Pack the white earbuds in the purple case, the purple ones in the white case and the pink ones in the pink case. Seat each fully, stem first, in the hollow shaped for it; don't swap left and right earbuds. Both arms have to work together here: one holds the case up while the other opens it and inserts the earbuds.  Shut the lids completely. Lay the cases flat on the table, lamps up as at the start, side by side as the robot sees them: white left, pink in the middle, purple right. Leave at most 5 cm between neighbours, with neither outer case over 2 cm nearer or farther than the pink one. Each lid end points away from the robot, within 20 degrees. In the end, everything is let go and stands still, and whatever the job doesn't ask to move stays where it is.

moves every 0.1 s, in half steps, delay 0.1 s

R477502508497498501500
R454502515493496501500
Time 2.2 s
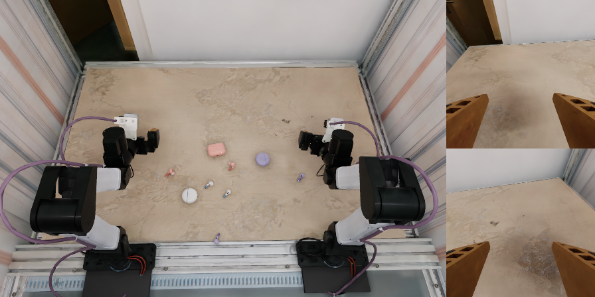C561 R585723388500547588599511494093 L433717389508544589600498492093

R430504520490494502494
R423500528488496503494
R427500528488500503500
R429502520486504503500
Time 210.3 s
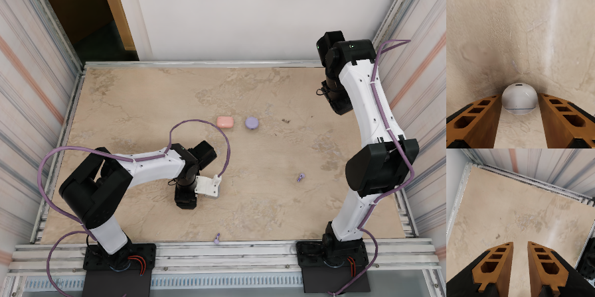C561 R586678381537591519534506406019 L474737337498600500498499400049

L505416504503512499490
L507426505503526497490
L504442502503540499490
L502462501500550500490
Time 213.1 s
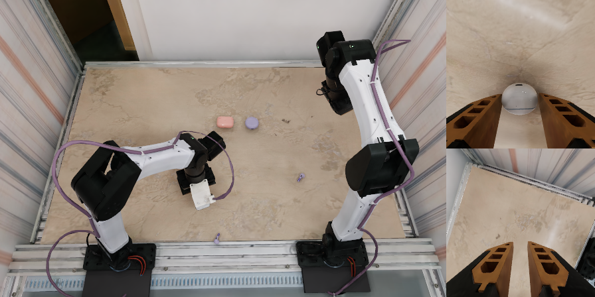C561 R586678381537591519534506406019 L481734344500600501407500463049

L505516493500510500490
L504516491499510502490
L505510493499508502490
L505504493499508502490
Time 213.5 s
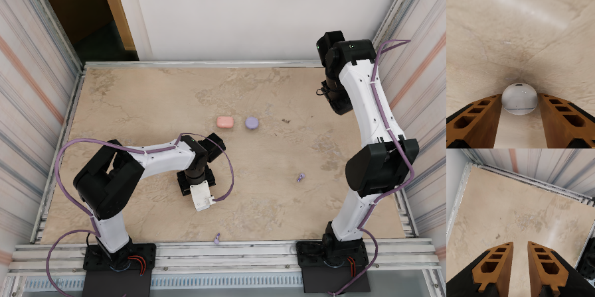C561 R586678381537591519534506406019 L481737344500600501407500463049

L505502493499508502490
L503500493499508502490
L503500493499508502490
L504500491499508502490
L504500491499508502490
L503500493499508502490
L503500493499508502490
L503500493499508502490
L503500493499508502490
L503500493499508502490
L503500493499508502490
L502500496
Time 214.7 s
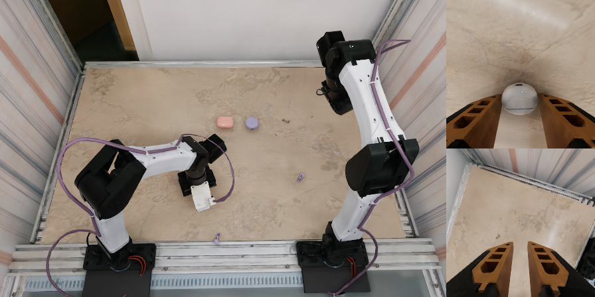C561 R586678381537591519534506406019 L482737343500600501406500466049

L499498497
hold
hold
hold
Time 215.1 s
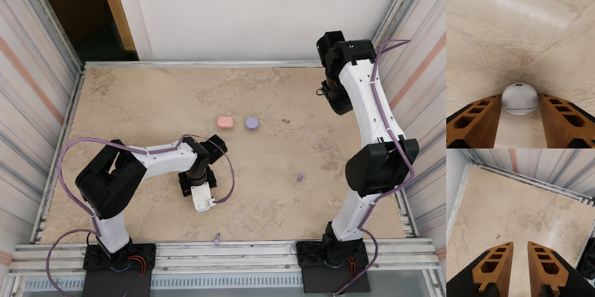C561 R586678381537591519534506406019 L482737343500600501406500467049

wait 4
L498498499500500500515
L498498499500500500515
L498498499500500500513
hold
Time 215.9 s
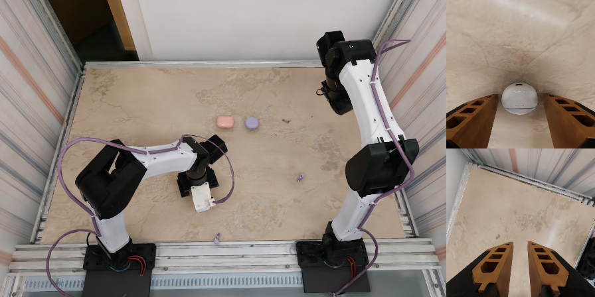C561 R586678381537591519534506406019 L482737343500600501405500467062

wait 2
L500476500
L500452500
L502426501502494501500
L505404504504490500500
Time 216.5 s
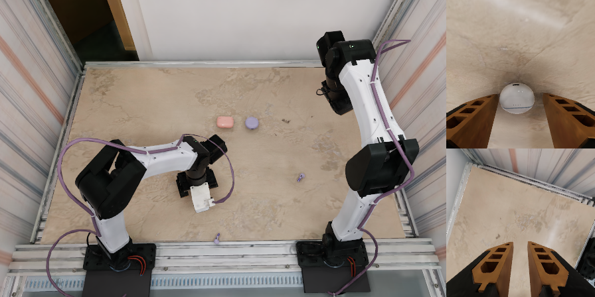C561 R586678381537591519534506406019 L481734342498600499406498467062

L500418500508476501500
L494444493508464506500
L487474490511454511500
L487484494512446512500
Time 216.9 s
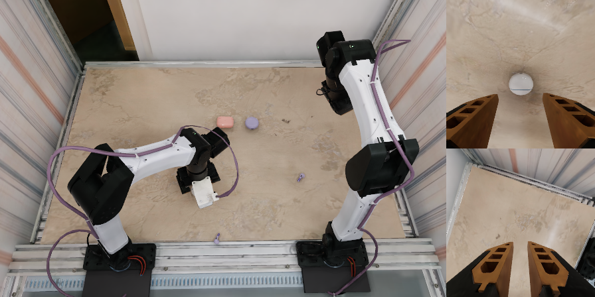C561 R586678381537591519534506406019 L483726341498600501408498460062

L490486502518442510500
L491488505519440510500
L491490505522440509500
L491490505522440509500
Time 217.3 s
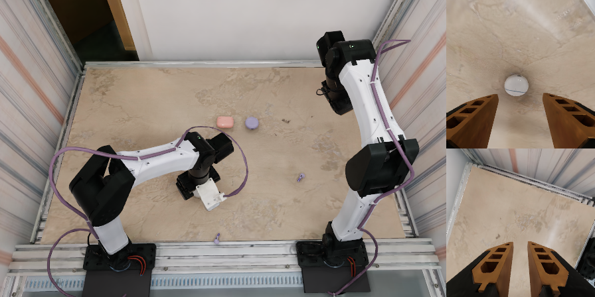C561 R586678381537591519534506406019 L482726340492600504420496440062

L489492506523440508500
L487494505523440508500
L487496505525440507500
L487496505525440507500
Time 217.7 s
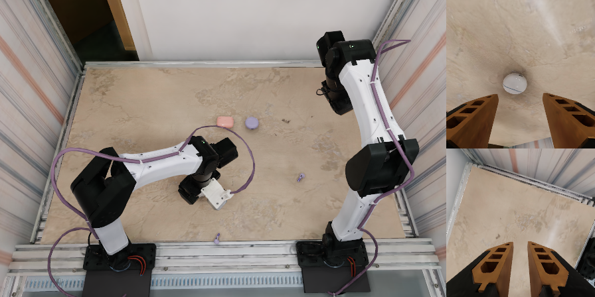C561 R586678381537591519534506406019 L482726339487599510441500419062

L485498504526440505500
L485498504526440505500
L483498504528440505500
L487498505529440504500
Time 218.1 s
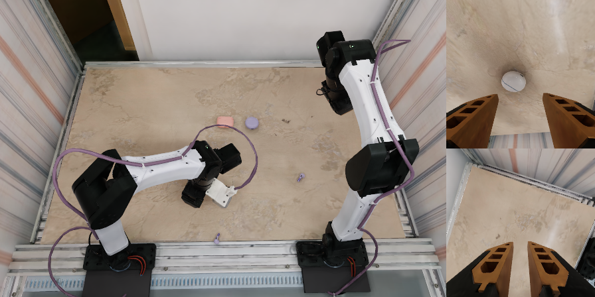C561 R586678381537591519534506406019 L482726338482597515463507407062

L485498504530442502500
L484500506530442502500
L484500506532442501500
L486498507533442499500
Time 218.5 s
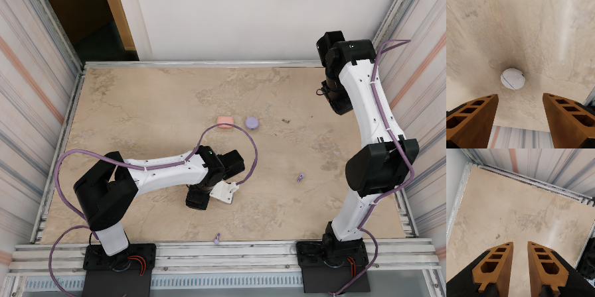C561 R586678381537591519534506406019 L482725337479596519484516403062

L486498507533444499500
L485498509534444497500
L487498510536444496500
L485498509536444496500
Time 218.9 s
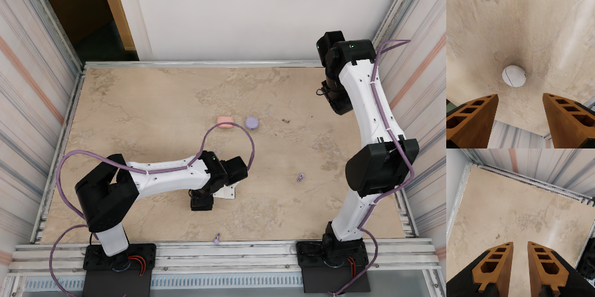C561 R586678381537591519534506406019 L482725336475593526510529405062

L489496511537446494500
L486496512538446492500
L486498512538448492500
L486498512539448491500
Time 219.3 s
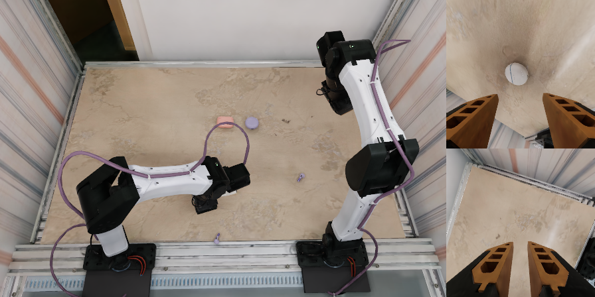C561 R586678381537591519534506406019 L482725335473591532533540414062

L491494511540448489500
L490494513542448488500
L490494513542450488500
L490494513543450486500
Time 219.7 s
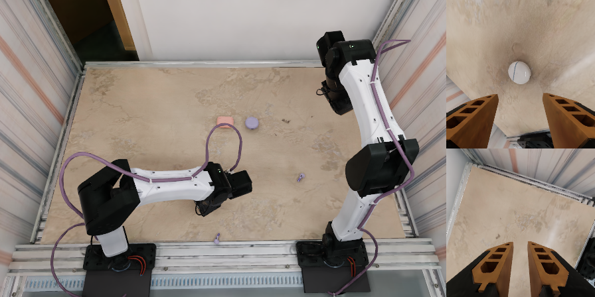C561 R586678381537591519534506406019 L483724335471588538553548430062

L490494513541452485500
L490494513542452483500
L490492513542452483500
L492492514543454481500
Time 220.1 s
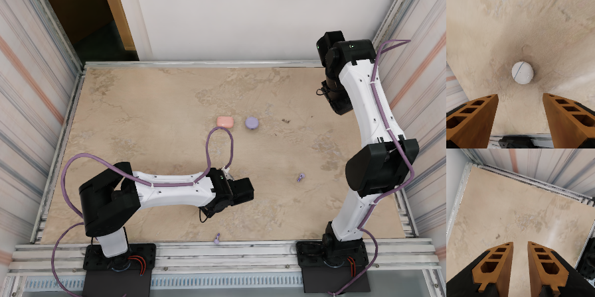C561 R586678381537591519534506406019 L483724334471585544571550450062

L492492514544454479500
L492490514544456479500
L494490515544456478500
L494488515545458476500
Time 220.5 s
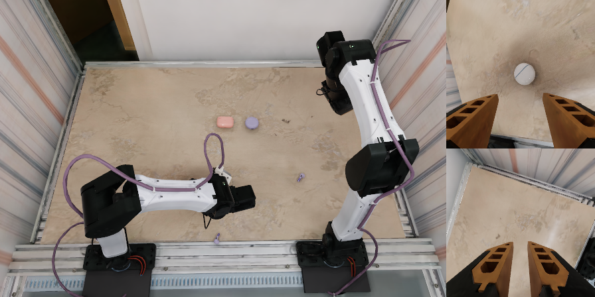C561 R586678381537591519534506406019 L484723334471581550584547473062

L494488515545458476500
L494488515546460474500
L496486515545460471500
L494486515545462471500
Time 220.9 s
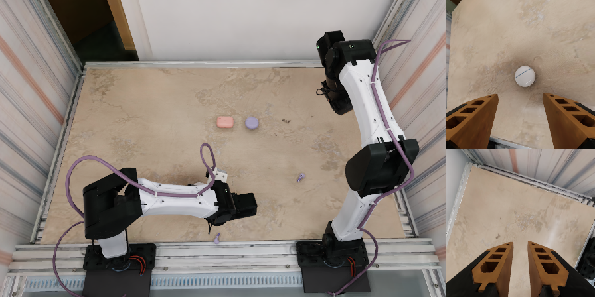C561 R586678381537591519534506406019 L485722333471578556592539492062

L498484514546462469500
L498484514546464468500
L498482514545466467500
L498482514545466467500
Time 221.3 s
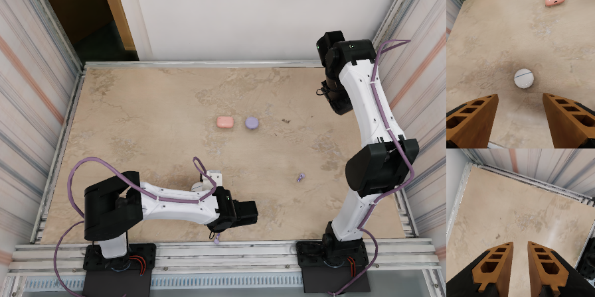C561 R586678381537591519534506406019 L486721332473573563596523515062

L498490519543468466500
L497500523540472467500
L496508524534480477500
L500510526527488483500
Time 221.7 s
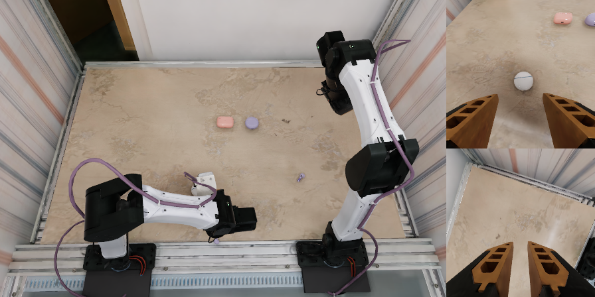C561 R586678381537591519534506406019 L485721333473569567595509529062

L506508527523494488500
L504508526519496491500
L504508526518496493500
L502506525518498494500
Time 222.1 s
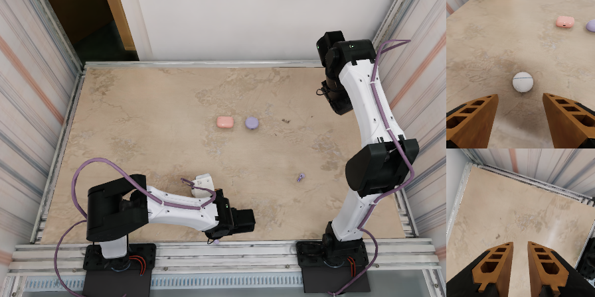C561 R586678381537591519534506406019 L485724334475568569595503531062

L501500524517498496500
L501496524516496498500
L501494524516496498500
L499492523516496498500
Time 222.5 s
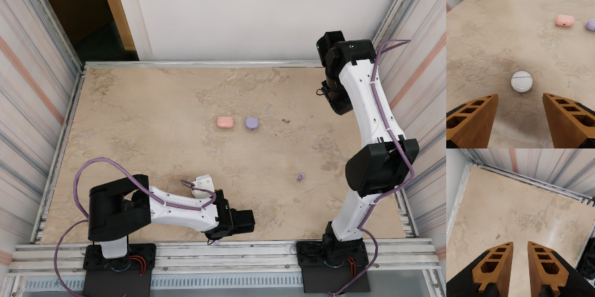C561 R586678381537591519534506406019 L485726334475567569595503531062

L501490524517498496500
L501490524517498496500
L501490524517496496500
L499490523516496498500
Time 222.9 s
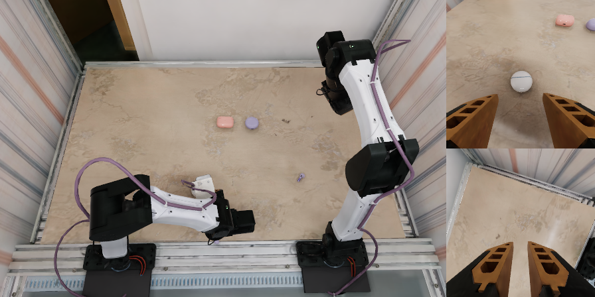C561 R586678381537591519534506406019 L485726334475567570595503531062

L497490523516496498500
L497490523516496498500
L497490523516496498500
L497490523516496498500
L497490523516496498500
L497490523516496498500
L498492521513498499500
L498494514509498499500
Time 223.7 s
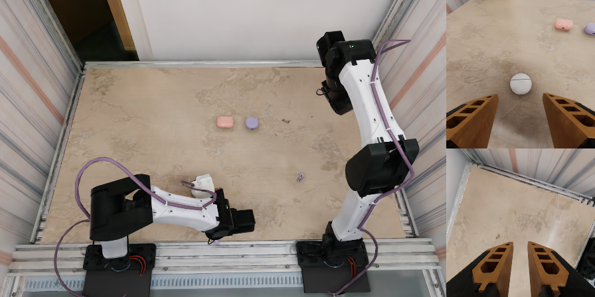C561 R586678381537591519534506406019 L485725336475565572595501532062

L499496508
L500498504
L500498504
L500498504
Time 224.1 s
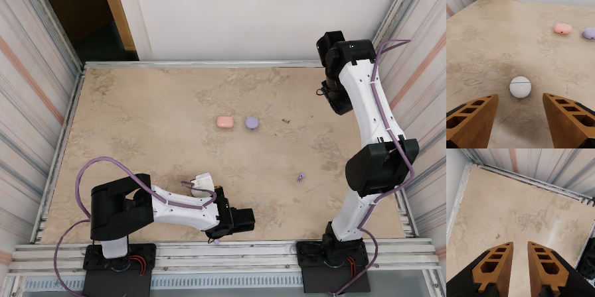C561 R586678381537591519534506406019 L485724336475564573595500533062

L498498504
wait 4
L496516509
L494532515503496499500
L492542518
L497542516
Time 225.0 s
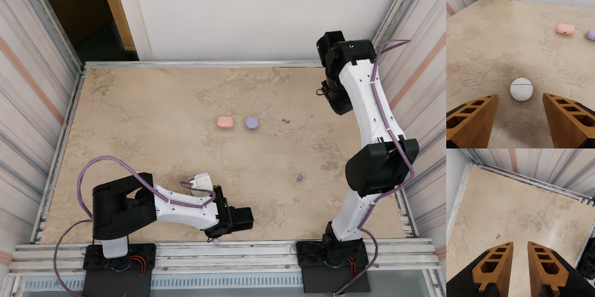C561 R586678381537591519534506406019 L484727338473563573594500535062

L504526511
L509522510
L509520510
L502522510
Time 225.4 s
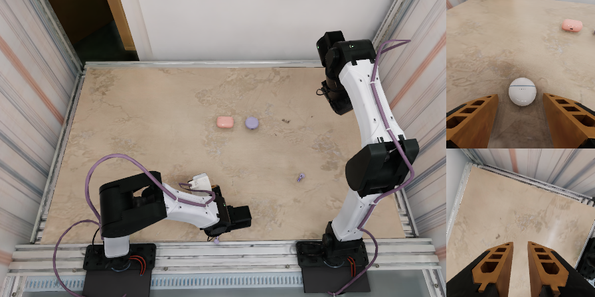C561 R586678381537591519534506406019 L483732340473563573593498536062

L501516507
L503512508
L502510510
L501510509
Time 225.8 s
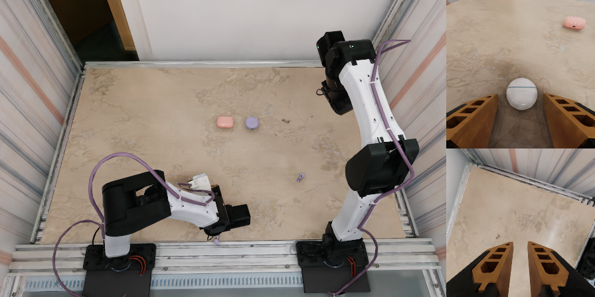C561 R586678381537591519534506406019 L483734341473563573593498536062

L500510511
L500510511
L501508509
L502506505
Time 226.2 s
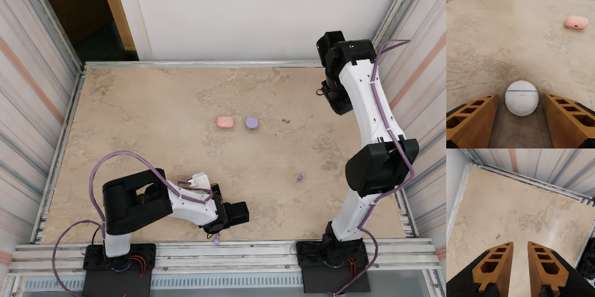C561 R586678381537591519534506406019 L482736343473563573593498536062

L504504502
L504504500
hold
hold
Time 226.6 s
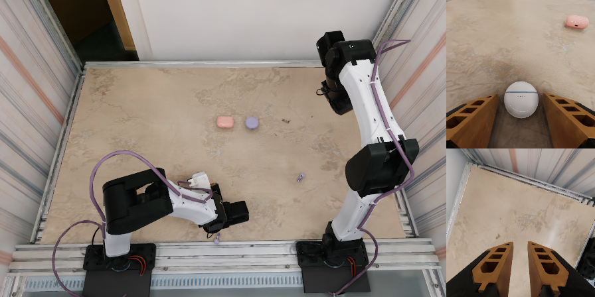C561 R586678381537591519534506406019 L482736343473563573593498536062

hold
hold
L504502500
L505504498
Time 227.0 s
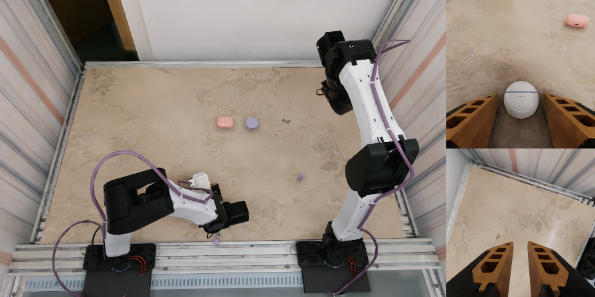C561 R586678381537591519534506406019 L482736343473563573593499535062

L505502498
L505502498
L507498499500502500460
L507498499500502500460
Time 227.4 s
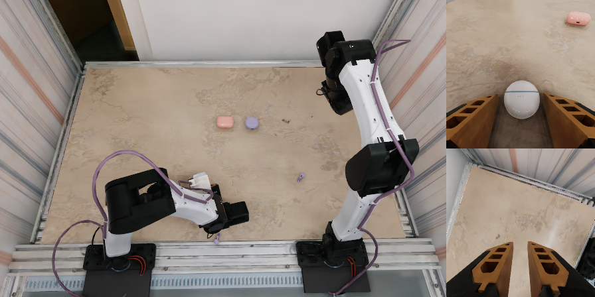C561 R586678381537591519534506406019 L482737343473563573594500535049

L505498498500502500460
L507498499500502500460
L505498498500502500460
L507498499
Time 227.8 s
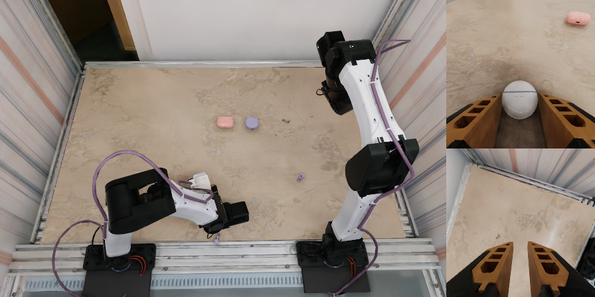C561 R586678381537591519534506406019 L482737343473563573594500535049

L507498499
L507486499
L507472499
L507458499
L509444499
L535432509499506493490
L560428517497510488490
L579442523495516487490
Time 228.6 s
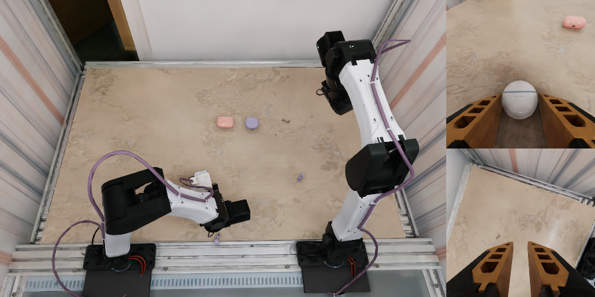C561 R586678381537591519534506406019 L484733343473563573594500534049

L586460528493520486490
L592474529491522485490
L577484522491518485490
L587488524494518484490
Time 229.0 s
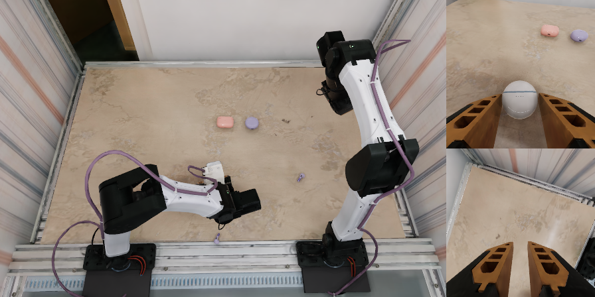C561 R586678381537591519534506406019 L496727348483564575597496525049

L591494526494522484490
L606494532494524482490
L589492527494520482490
L594486529497522481490
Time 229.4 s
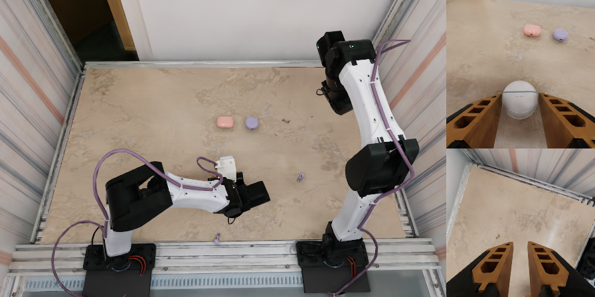C561 R586678381537591519534506406019 L504727352490565575598495518049

L600484532500524480490
L613482540502526479490
L597482533502522481490
L599476534502524479490
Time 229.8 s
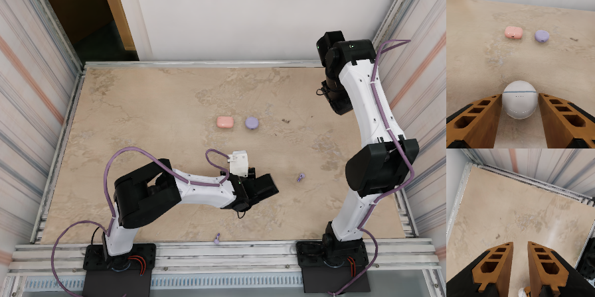C561 R586678381537591519534506406019 L515727357499564576599492508049

L602472537505526478490
L616468545508530477490
L600470536507526479490
L602464537509526478490
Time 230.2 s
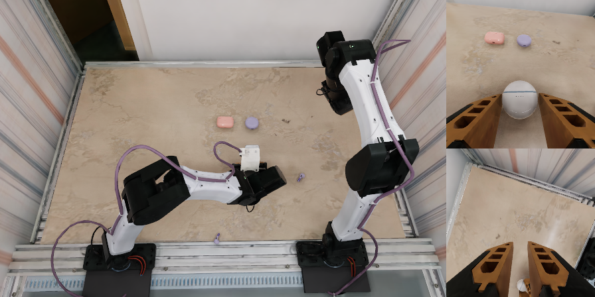C561 R586678381537591519534506406019 L526726363509562578599489497049

L606458541514528478490
L618454548517532475490
L598456540515526476490
L597450542517528477490
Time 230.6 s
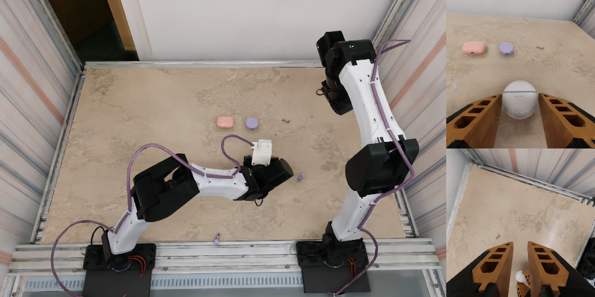C561 R586678381537591519534506406019 L536725368518557580598487486049

L605442545522530475490
L610438549524532473490
L610432553531534474490
L611422556537534474490
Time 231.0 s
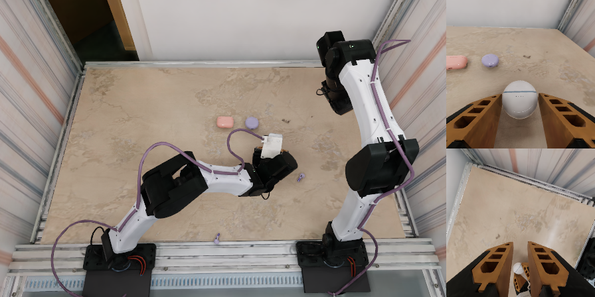C561 R586678381537591519534506406019 L544723374527550582596487477049

L600422547533530475490
R490502502501492503500 L596412545539532475490
R480504507503484503500 L595404547545532476490
R465508511506470507494 L592398550552532474490
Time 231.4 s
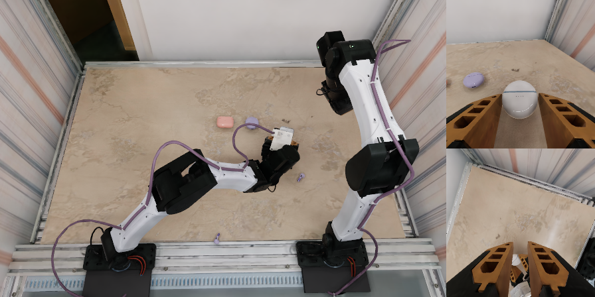C561 R586678381537591518534505406019 L554720381536538585593489465049

R452506514509460508494 L585394551558532477490
R438498517517450512492 L573388544561528478490
R433490519520446513495 L564380538564526477490
R432486521523444512490 L552376531566524478490
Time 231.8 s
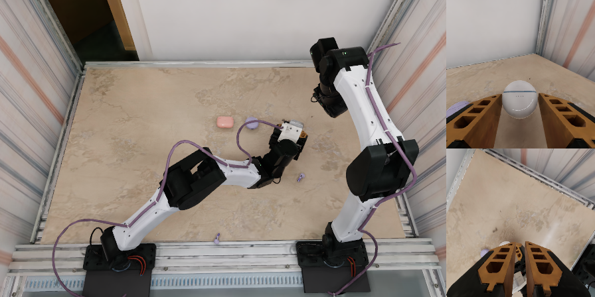C561 R581682381532592522549504413010 L561715390544519588590498456049

R431488525523444512493 L543374523568522479490
R431488525524444510500 L530376517570518480490
R430488522526444511500 L521378511571514480490
R432484521527446509500 L512382503569512482490
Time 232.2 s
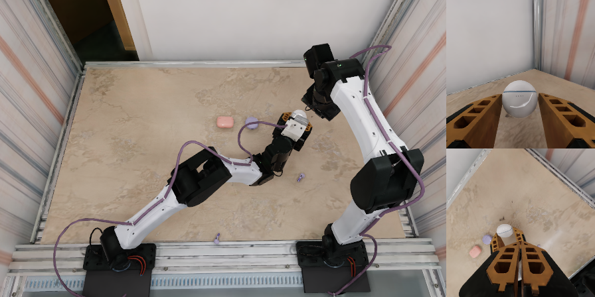C561 R572685382521591535571510431000 L564707397547494588588510454049

R436480518527450509500 L506386496566510483490
R446476520525458508500 L502394490557510483490
R455476520522466509500 L502402486549510482490
R467482525520476509500 L506416481538512483490
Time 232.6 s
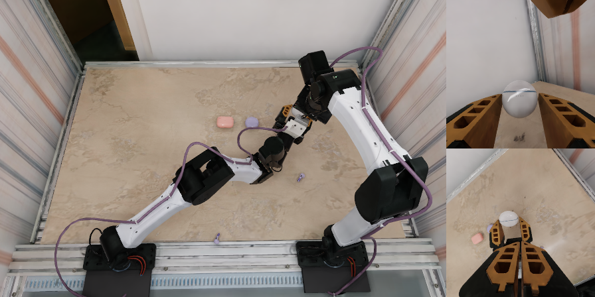C561 R567685383513590543582514445000 L564702399546477586589519458049

R476490527516484509500 L509426480529514484490
R482492527514488508500 L511436479524514484490
R485492526514490508500 L512442481520516484490
R486496527512492507500 L512444481519516486490
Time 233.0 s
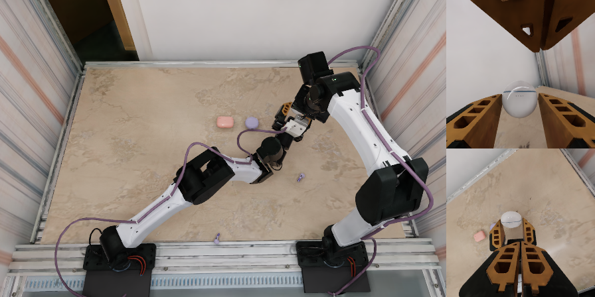C561 R565686385510588546585516450000 L563699399545471585589521460049

R487500525510492507500 L514448482517516486490
R488502528510494507500 L512448481517516486490
R491504527508494508500 L512448481517516486490
R490504524508496508500 L512448481517516486490
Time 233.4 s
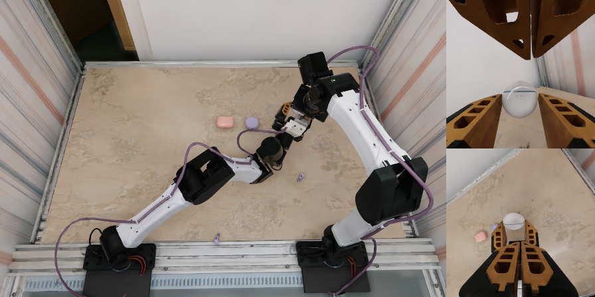C561 R565686386509587548586517452000 L563699399545471584589521460049

R491502520506496507500 L512448483517516486490
R490504519506496507500 L513448484517516486490
R490504518506496507500 L511452485516514487490
R490504518506496507500 L510458487514512488490
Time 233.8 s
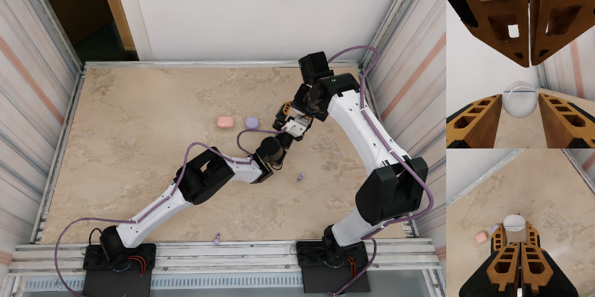C561 R565686387509587548586518452000 L563697398546469583589520459049

R490504518504496506500 L510464487513512490490
R490502518504496506500 L510466487512512492490
R490502518506496507500 L510466487513512490490
R490500518506496507500 L510466487513510490490
R490500518506496507500 L510466487513510490490
R490500518506496507500 L507466488512510492490
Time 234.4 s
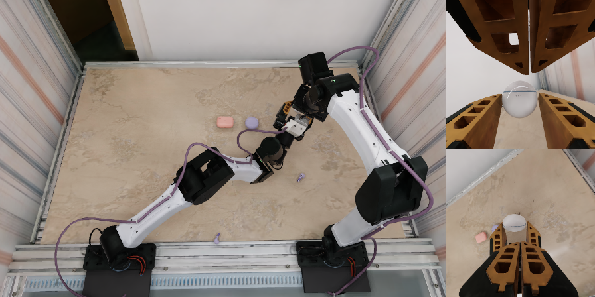C561 R565687387509587548586518452000 L564696398546468583589520459049

R490500518507496505500 L507466488510510491490
R490500518507496505500 L507466488510512491490
R492500514505496504500 L507466488510512491490
R493502512503496503500 L508466486510512491490
